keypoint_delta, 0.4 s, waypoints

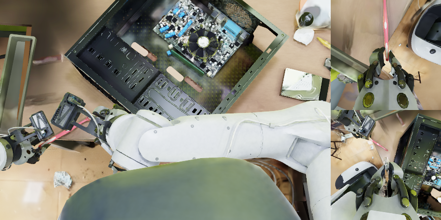R -145 860 134, -46 84 29, 45 -6 89, 10. L -337 1077 104, 39 88 26, 50 3 -87, 9. Camera 1103, 0 98 18, 100 0 0

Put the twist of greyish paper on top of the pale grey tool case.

R570497505501501498491501487 L487501542500499493515499480
